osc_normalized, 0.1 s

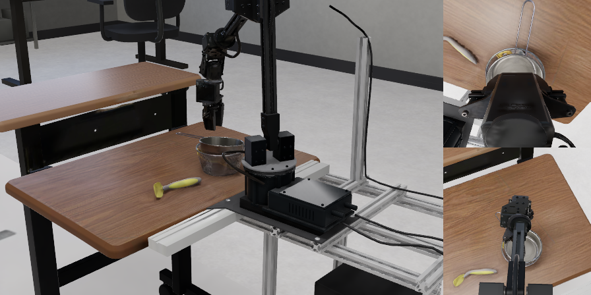R 251 -114 108, -2 3 -100, 36 -93 -4, 31. Camera -619 798 524, 64 -69 -35, -73 -68 0

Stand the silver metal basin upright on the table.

[-0.009, 0.014, -0.002, 0.000, 0.000, 0.000, -0.24]
